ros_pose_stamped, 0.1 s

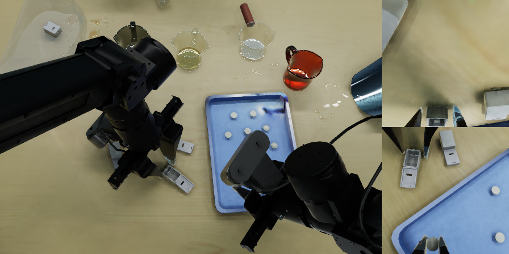R 189 -92 48, 39 56 -73, 82 -57 0, 10. L 231 25 14, -25 -34 -91, 83 -56 -1, 28. Camera 2 12 711, 40 -4 -92, 0 -100 4
right_pose: {position: {x: 0.1891, y: -0.0924, z: 0.0480}, orientation: {x: -0.826, y: -0.430, z: -0.323, w: 0.168}}
right_gripper: {position: 0.0095}
left_pose: {position: {x: 0.2308, y: 0.0253, z: 0.0142}, orientation: {x: 0.863, y: 0.457, z: -0.194, w: 0.095}}
left_gripper: {position: 0.0282}

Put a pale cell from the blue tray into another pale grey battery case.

right_pose: {position: {x: 0.1923, y: -0.0795, z: 0.0770}, orientation: {x: -0.825, y: -0.428, z: -0.327, w: 0.171}}
right_gripper: {position: 0.0039}
left_pose: {position: {x: 0.2286, y: 0.0234, z: 0.0132}, orientation: {x: 0.865, y: 0.449, z: -0.202, w: 0.098}}
left_gripper: {position: 0.0258}
